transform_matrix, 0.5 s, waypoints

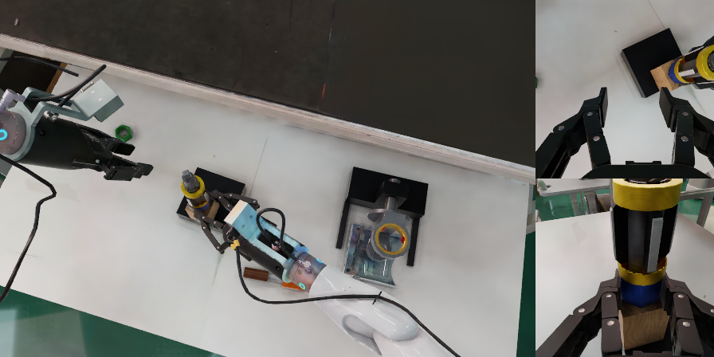R 456 187 121, 41 87 -27, 91 -42 0, 35. L 481 295 221, 30 -35 -89, -57 -81 13, 53. Camera 232 5 931, 34 7 -94, 20 -98 0
right matrix: 0.111 0.906 0.409 0.456 0.243 -0.424 0.873 0.187 0.964 0.003 -0.267 0.121; gripper: 0.035
left matrix: 0.766 -0.567 0.302 0.481 -0.465 -0.814 -0.348 0.295 0.443 0.126 -0.888 0.221; gripper: 0.053

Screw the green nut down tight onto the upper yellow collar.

right matrix: 0.111 0.905 0.411 0.456 0.242 -0.426 0.872 0.187 0.964 0.003 -0.266 0.121; gripper: 0.000
left matrix: 0.859 -0.359 0.364 0.513 -0.289 -0.928 -0.233 0.338 0.422 0.095 -0.902 0.170; gripper: 0.055
